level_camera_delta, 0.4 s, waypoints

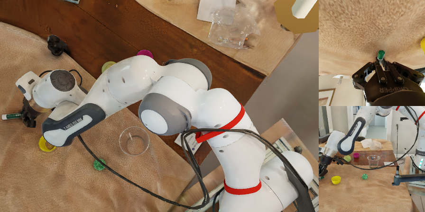R -464 1376 370, -57 82 -7, 10 -2 -100, 17. Camera 1393, 0 96 28, 100 0 0

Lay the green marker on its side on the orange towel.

R494495499502497500483
